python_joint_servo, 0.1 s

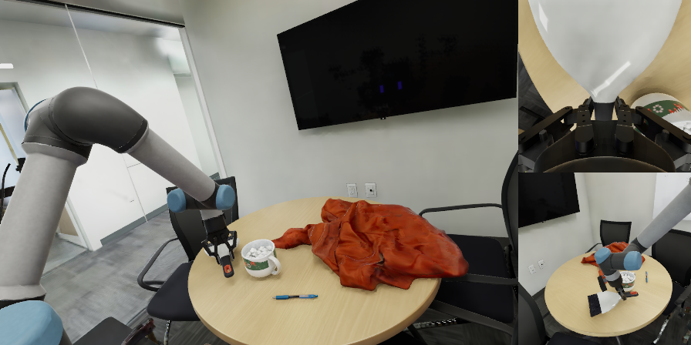R joints -176 -53 103 -127 -102 -42, 542 124 62, -21 -23 -95, 74 -67 0, 35. Camera -19 -514 561, 79 56 -25, 52 -82 -23
arm.servo_j([-3.063, -0.925, 1.798, -2.215, -1.786, -0.735])
arm.gripper.move(0.035)

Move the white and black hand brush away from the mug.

arm.servo_j([-3.048, -0.891, 1.729, -2.177, -1.783, -0.719])
arm.gripper.move(0.000)
